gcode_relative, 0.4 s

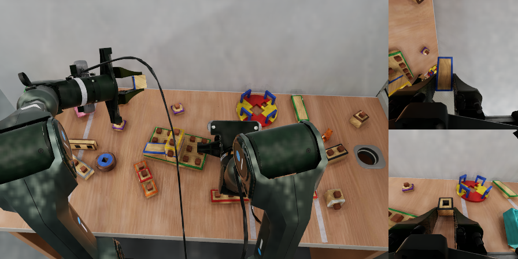R 359 -96 34, 86 2 -51, 3 -100 1, 31. L 402 138 177, 65 -64 -41, 61 12 78, 31. Camera -112 -31 712, 58 3 -81, 6 -100 0

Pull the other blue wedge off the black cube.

T1 G91 G1 X0.3 Y-0.9 Z10.4 A0.3 B-0.4 C-0.1 S0.0
T2 G91 G1 X0.0 Y0.0 Z0.0 A0.0 B0.0 C0.0 S0.0
